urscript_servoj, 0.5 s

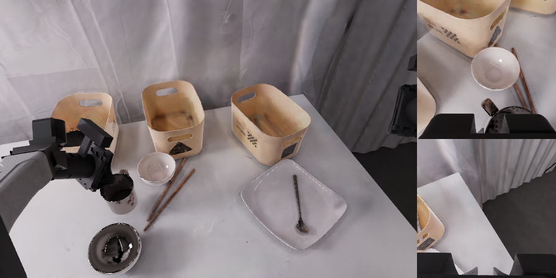R joints -31 76 78 -44 0 0, 298 -472 258, 63 -38 -67, -52 -85 -1, 21. L joints -3 112 87 -33 35 44, 459 196 107, 40 -60 -69, -83 -55 -1, 5. Camera -24 63 703, 67 -19 -72, -27 -96 0
servoj([-0.5454, 1.3232, 1.3533, -0.7673, 0.0023, 0.0072]) # right
rq_move(183) # right
servoj([-0.0474, 1.9623, 1.5247, -0.5743, 0.6129, 0.7599]) # left
rq_move(236) # left

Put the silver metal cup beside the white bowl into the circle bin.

rq_move(182) # right
servoj([-0.0478, 1.9302, 1.5255, -0.5668, 0.6132, 0.7452]) # left
rq_move(255) # left
